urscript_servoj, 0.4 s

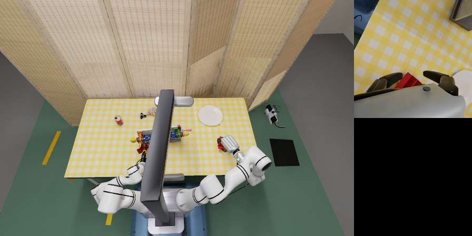R joints 34 -55 -30 -89 -87 91 11, 338 -368 193, 19 32 -93, 86 41 31, 36, tips -9 71 133, -6 129 141, -14 89 85, -32 88 81, -51 93 79. L joints -15 -118 -46 -124 -6 84 -46, 354 146 102, 100 7 0, 0 0 -100, 15, tips 12 77 132, 16 116 138, 20 86 84, 37 87 77, 56 94 73. Camera -163 -44 1365, 53 -3 -85, -5 -100 1
servoj([0.5898, -0.9672, -0.5197, -1.5522, -1.5149, 1.5851, 0.1841]) # right
rq_move(167) # right
set_thumb([-0.009, 0.071, 0.133]) # right
set_index([-0.006, 0.129, 0.141]) # right
set_middle([-0.014, 0.089, 0.085]) # right
set_ring([-0.032, 0.088, 0.081]) # right
set_little([-0.051, 0.093, 0.079]) # right
servoj([-0.2594, -2.0583, -0.8107, -2.1678, -0.1099, 1.4710, -0.8008]) # left
rq_move(219) # left
set_thumb([0.012, 0.077, 0.132]) # left
set_index([0.016, 0.116, 0.138]) # left
set_middle([0.020, 0.086, 0.084]) # left
set_ring([0.037, 0.087, 0.077]) # left
set_little([0.056, 0.094, 0.073]) # left

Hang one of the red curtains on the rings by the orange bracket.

rq_move(155) # right
set_thumb([-0.009, 0.072, 0.133]) # right
servoj([-0.2921, -2.0482, -0.8131, -2.1569, -0.1193, 1.4780, -0.8364]) # left
rq_move(255) # left
set_thumb([0.012, 0.076, 0.132]) # left
